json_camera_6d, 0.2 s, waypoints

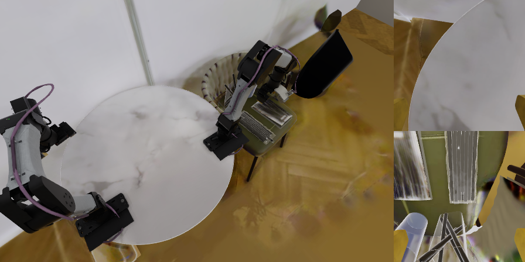R 374 -184 1075, 0 51 86, -74 58 -35, 94. L -529 50 771, -25 30 92, 65 -65 40, 94. Camera 877, 0 -51 -86
{"right": {"position": [0.374, -0.184, 1.075], "rotation": [0.675, 0.636, -0.374, -0.738, 0.578, -0.348], "gripper": 0.094}, "left": {"position": [-0.529, 0.050, 0.771], "rotation": [-0.719, -0.694, 0.031, 0.647, -0.652, 0.395], "gripper": 0.094}}

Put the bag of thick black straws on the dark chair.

{"right": {"position": [0.368, -0.186, 1.061], "rotation": [0.670, 0.639, -0.378, -0.743, 0.569, -0.353], "gripper": 0.094}, "left": {"position": [-0.529, 0.049, 0.771], "rotation": [-0.719, -0.695, 0.031, 0.647, -0.652, 0.395], "gripper": 0.094}}
